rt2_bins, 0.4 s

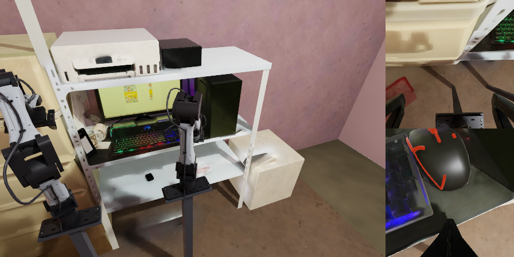R 317 -386 22, 62 -24 -74, -37 -93 -1, 0. L 195 270 317, 49 -1 -87, -2 -100 0, 98. Camera -603 -35 742, 78 -29 -55, -35 -94 0

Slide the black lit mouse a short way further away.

0 128 128 128 128 127 128 255 128 128 128 128 128 128 0
